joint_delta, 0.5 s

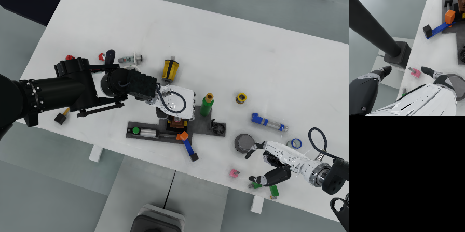R joints 75 -52 -14 84 -50 24 7, 346 -175 129, -48 54 -69, 87 35 -34, 50, tips 0 94 197, -1 172 206, -11 117 143, -31 122 144, -48 129 144. L joints -87 11 30 -59 91 5 -26, 412 50 72, -22 -4 -97, 31 -95 -3, 29, tips 26 102 198, 28 161 207, 31 119 145, 50 121 142, 66 128 140. Camera 241 -21 760, 25 12 -96, 36 -93 -2

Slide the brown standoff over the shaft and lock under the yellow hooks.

R500500500500500500500505t500500500i500500500 L509476505564523527420471t500500500r500500500
